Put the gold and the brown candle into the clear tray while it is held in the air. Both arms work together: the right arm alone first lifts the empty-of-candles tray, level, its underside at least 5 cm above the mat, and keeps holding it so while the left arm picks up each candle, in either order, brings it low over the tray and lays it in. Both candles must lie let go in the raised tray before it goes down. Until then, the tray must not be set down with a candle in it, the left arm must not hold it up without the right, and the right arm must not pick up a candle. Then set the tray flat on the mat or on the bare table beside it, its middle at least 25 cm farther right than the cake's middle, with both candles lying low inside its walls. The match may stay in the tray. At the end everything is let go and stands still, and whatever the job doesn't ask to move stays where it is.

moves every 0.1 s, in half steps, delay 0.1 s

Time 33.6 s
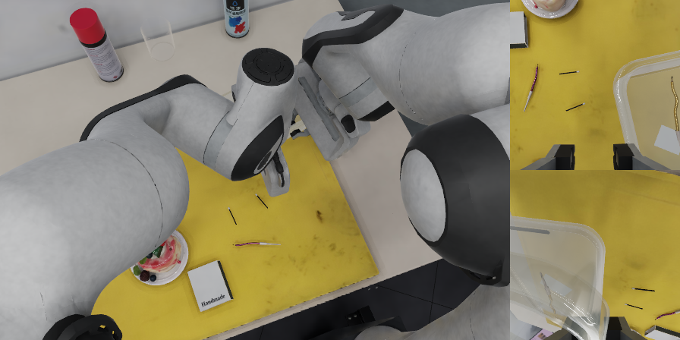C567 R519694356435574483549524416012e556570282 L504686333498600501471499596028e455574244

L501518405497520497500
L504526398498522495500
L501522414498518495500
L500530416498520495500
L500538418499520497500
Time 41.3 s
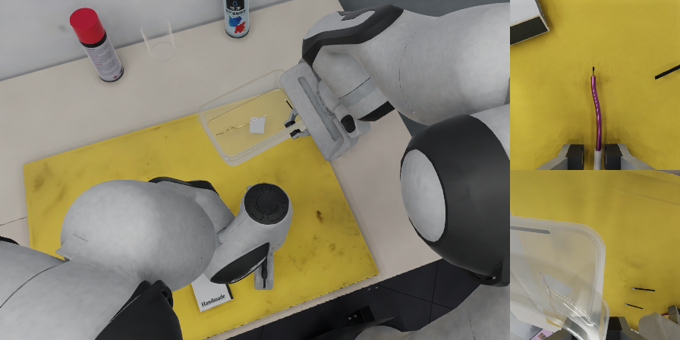C567 R519694356435574483549524416012e556570282 L505724302499600501498499600010e461581253

L501508498498500499495
L500464504498500499495
L499420513498500499495
L496378531498494499495
L485346541499488502495
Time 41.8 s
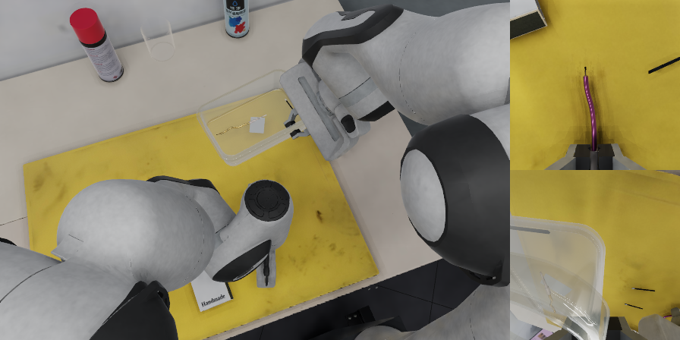C567 R519694356435574483549524416012e556570282 L507719305502600501496499600005e460579250

L475334555498482504495
L472334558496478505495
L473346565494476504495
L475356570495476502495
L478370580493476501495
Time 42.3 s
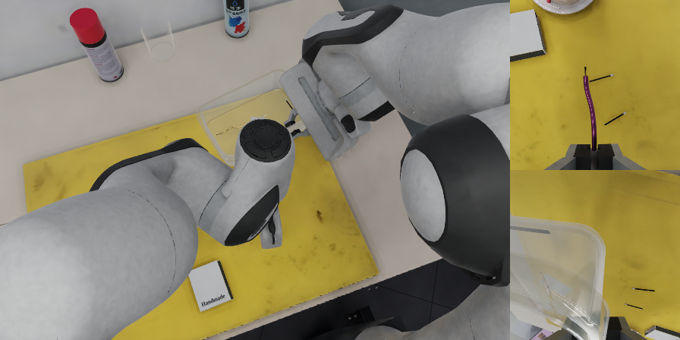C567 R519694356435574483549524416012e556570282 L503691320500600504480496598005e456570239

L479378587492474499495
L481390598490472498495
L481400607490470498495
L487432603491472496495
L493464599489476495495
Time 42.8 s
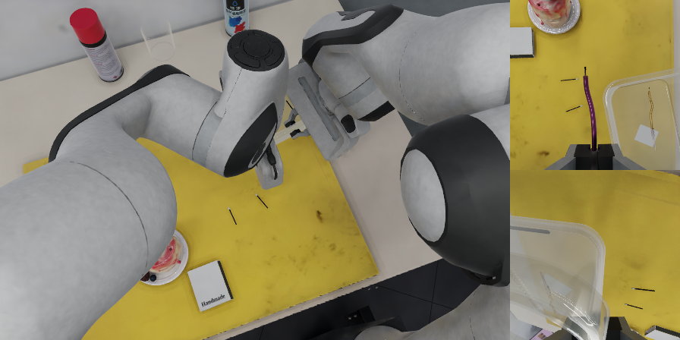C567 R519694356435574483549524416012e556570282 L499671338498600505465495594005e455570238

L496490594489478495495
L501504565488486497495
L504534552490488498495
L505556539491488501495
L504574536493488501495
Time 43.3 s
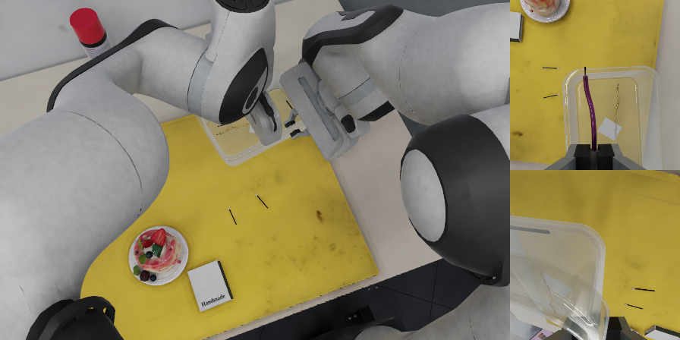C567 R519694356435574483549524416012e556570282 L497672354500600503453498588005e454577249

L506558526493492501495
L507562520
L508562516
L506562511
L508558508
